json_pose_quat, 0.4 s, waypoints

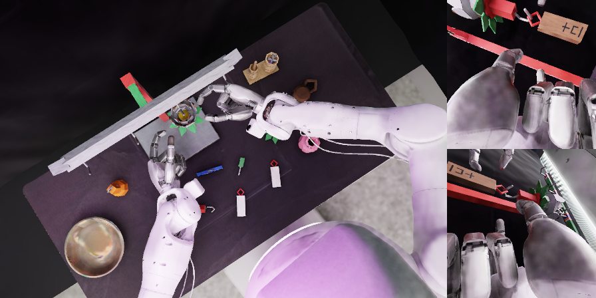R 543 -37 210, 18 98 3, -93 16 32, 36, tips -52 -72 197, -50 -118 197, -27 -77 97, -7 -80 91, 11 -88 81. L 547 85 176, 58 -78 25, 58 17 -80, 42, tips -51 71 195, -51 122 196, -27 77 97, -6 80 92, 12 87 83. Camera 379 24 1045, 6 -5 -100, -58 -81 0
{"right": {"position": [0.543, -0.037, 0.210], "rotation": [0.471, -0.353, 0.600, 0.541], "gripper": 0.036, "thumb": [-0.052, -0.072, 0.197], "index": [-0.050, -0.118, 0.197], "middle": [-0.027, -0.077, 0.097], "ring": [-0.007, -0.080, 0.091], "little": [0.011, -0.088, 0.081]}, "left": {"position": [0.547, 0.085, 0.176], "rotation": [0.460, -0.010, 0.613, -0.643], "gripper": 0.042, "thumb": [-0.051, 0.071, 0.195], "index": [-0.051, 0.122, 0.196], "middle": [-0.027, 0.077, 0.097], "ring": [-0.006, 0.080, 0.092], "little": [0.012, 0.087, 0.083]}}

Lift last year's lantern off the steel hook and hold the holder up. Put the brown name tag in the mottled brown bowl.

{"right": {"position": [0.539, -0.017, 0.233], "rotation": [0.469, -0.435, 0.558, 0.529]}, "left": {"position": [0.536, 0.079, 0.174], "rotation": [0.413, -0.103, 0.574, -0.700]}}
